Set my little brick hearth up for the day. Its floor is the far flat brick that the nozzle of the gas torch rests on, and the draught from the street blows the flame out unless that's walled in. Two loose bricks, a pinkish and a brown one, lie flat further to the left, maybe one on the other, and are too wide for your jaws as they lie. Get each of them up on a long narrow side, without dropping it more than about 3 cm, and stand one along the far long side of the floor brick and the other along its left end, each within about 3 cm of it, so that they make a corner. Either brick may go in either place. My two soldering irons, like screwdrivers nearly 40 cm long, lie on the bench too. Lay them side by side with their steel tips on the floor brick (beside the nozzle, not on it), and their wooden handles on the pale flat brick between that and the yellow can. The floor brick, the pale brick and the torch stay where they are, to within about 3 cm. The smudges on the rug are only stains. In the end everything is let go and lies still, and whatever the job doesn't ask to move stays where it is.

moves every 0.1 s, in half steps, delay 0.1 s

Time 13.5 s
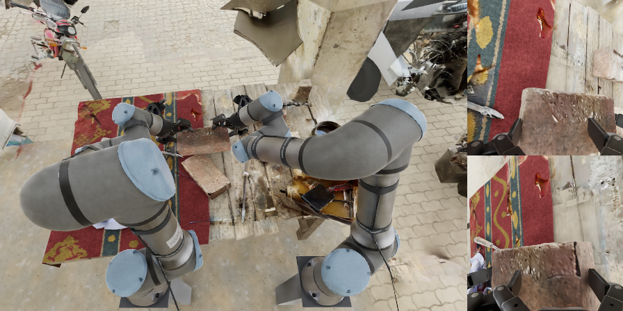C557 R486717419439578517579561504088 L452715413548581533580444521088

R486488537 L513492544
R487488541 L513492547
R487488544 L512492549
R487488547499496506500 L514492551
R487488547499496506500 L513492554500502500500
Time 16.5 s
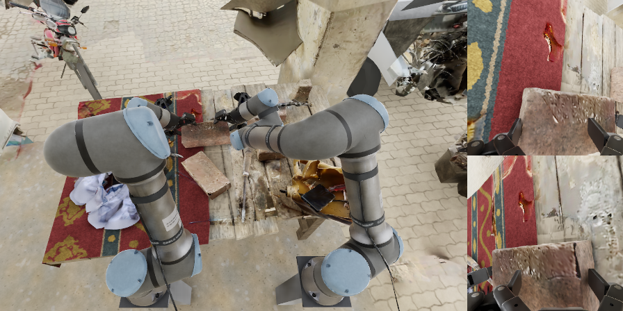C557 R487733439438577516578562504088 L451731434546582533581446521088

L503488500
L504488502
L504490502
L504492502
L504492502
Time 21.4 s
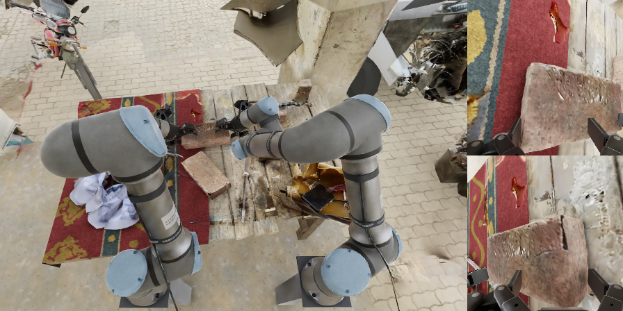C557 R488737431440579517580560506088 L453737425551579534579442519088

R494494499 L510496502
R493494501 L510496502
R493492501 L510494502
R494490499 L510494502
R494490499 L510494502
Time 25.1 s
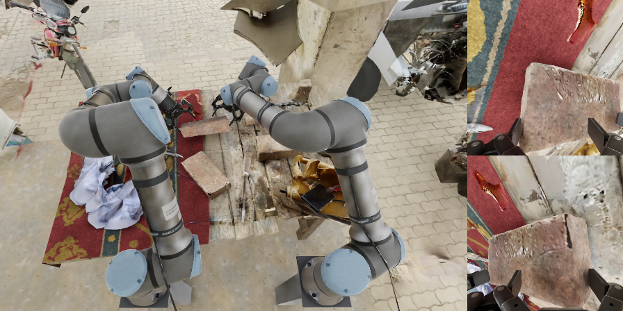C557 R486727442450578461586540469088 L451727436560577478573459555088

R492476540490500500500 L499478543490500498500
R492480543 L498480545
R492482543 L498482545
R490484544 L497486547
R491486546 L498488548
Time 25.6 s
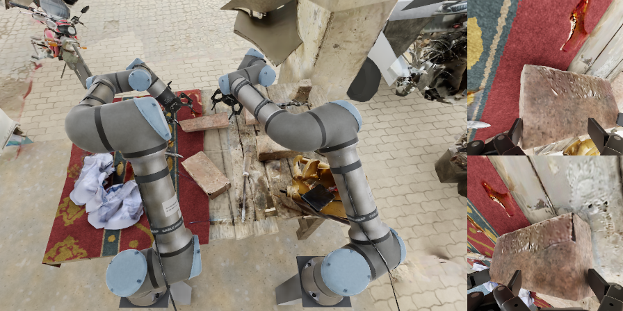C557 R485724448450576458586539468088 L450724443560576475572461557088

R491490546 L498490548
R491492546 L498492548
R491494546 L498496548
R491498546 L497498549
R493498539 L497498541
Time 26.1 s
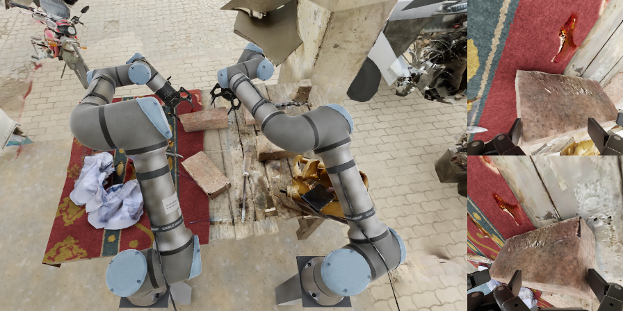C557 R484723455450576458586539468088 L449723450560576475572461557088

R495500532 L497500534
R503500523 L493498524
R511500517 L489500515
R517490512 L482490510
R523480509 L478480505
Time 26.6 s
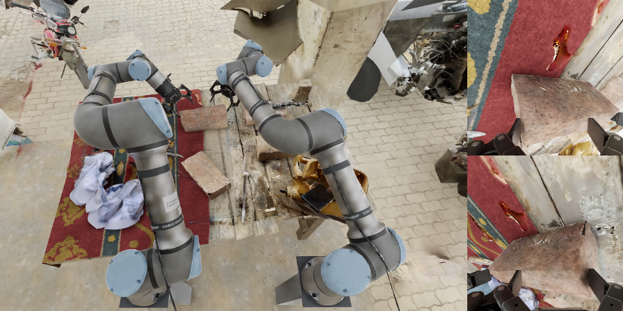C557 R484723459450576458586539468088 L449723454560576475572461557088

R524474507 L477474501
R522466505507500502500 L479466499507500502500
R518462503513500503500 L483458498515500503500
R515454503521500503500 L486452499521500503500
R515450503525500505500 L489450499525500505500
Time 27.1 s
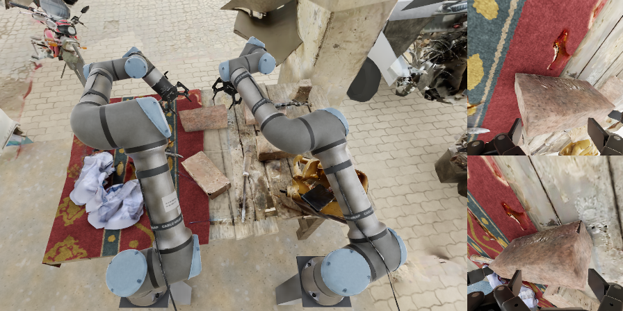C557 R486719460450577460586540469088 L446719453560577477573460556088

R513452503525500505500 L490452500525500502500
R508452501528500506500 L494452499529500504500
R504452499529500504500 L497452500531500503500
R500450497532500505500 L502450499534500506500
R497452497532500505500 L503454500532500505500
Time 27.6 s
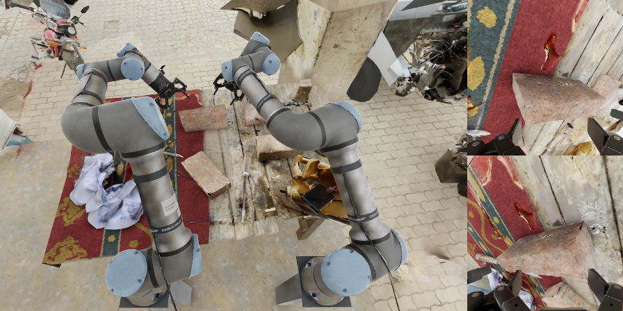C557 R487712460448580471585546475088 L445712453558580489574453549088

R499464498524500504500 L503464500524500504500
R500476497515500503500 L501476502515500503500
R502486499510500502500 L500484500508500501500
R502492499 L500490500
R502494499 L498494501
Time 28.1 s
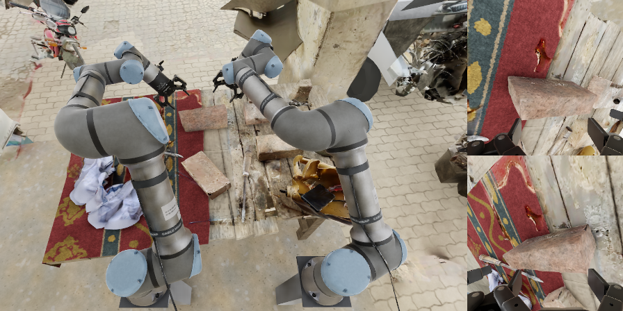C557 R487708460447582480584550480088 L445708453557582496574450544088

R503496500 L498496501
R503496500
hold
hold
hold
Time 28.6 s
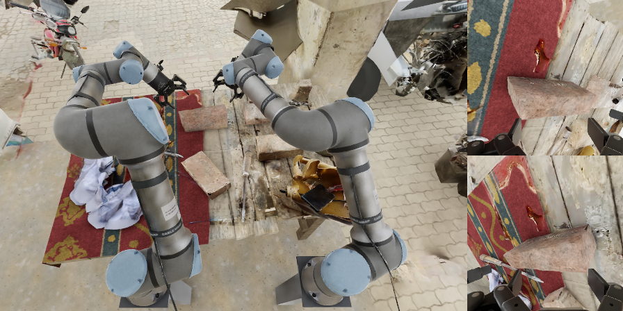C557 R487707460446582480584550480088 L445707453557582497574450544088

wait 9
L500500497
L501504486503506500500
L501508470507514499500
L502512449513524500500
L502516431517534499500
L503520409520544499500
L505524392523552497500
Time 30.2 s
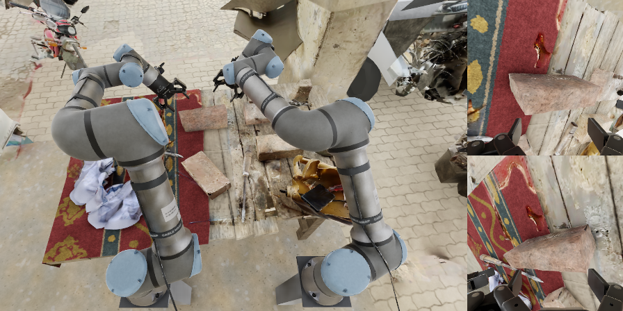C557 R487707460446582480584550480088 L446709447557582495578447533088

L506528376526558494500
L511532362528564493500
L513534352529568491500
L517536344531570490500
L518536340532570489500
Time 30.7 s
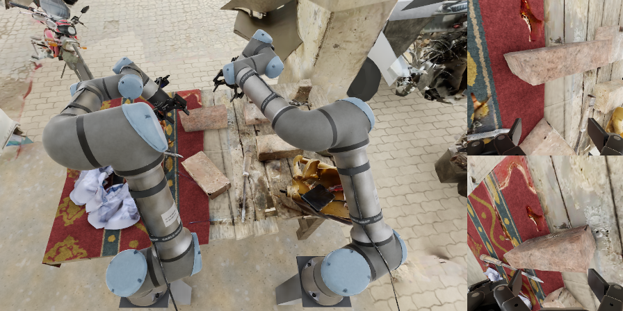C557 R487707460446582480584550480088 L447714427557581488582443500088

L521536340531568487500
L522536344530566486500
L521534353530560486500
L522532366527556486500
L520528383523548487500
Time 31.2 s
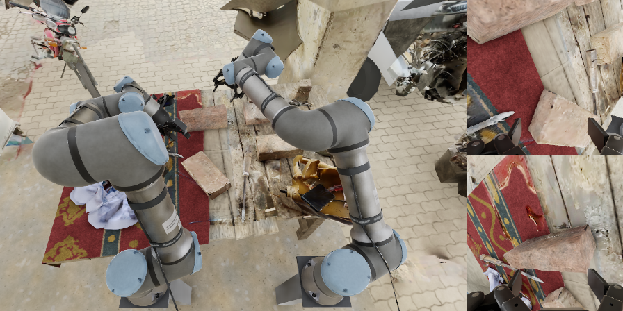C557 R487707460446582480584550480088 L450719404557580481571440464088

L516522404518538490500
L512516430514528491500
L509510454509518495500
L504506473505510496500
L501504486503506497500
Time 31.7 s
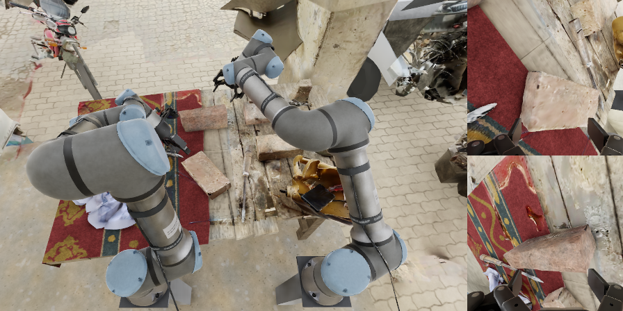C557 R487707460446582480584550480088 L452722392557579478561440448088

L501502494
hold
hold
hold
R497500500499502498500
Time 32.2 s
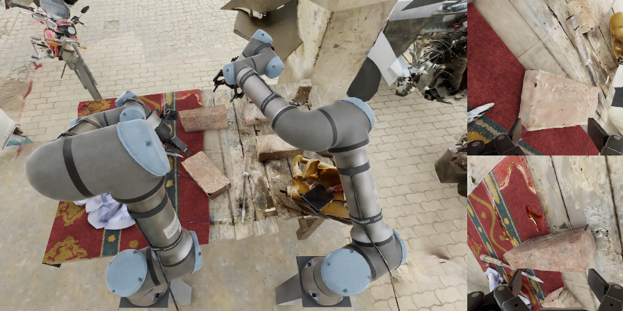C557 R487707460446582480584550480088 L452722392558579477560440447088

R496502498496504495500
R490506498492510491500
R486508496490516485500
R479516494486524480500
R475520492484532474500
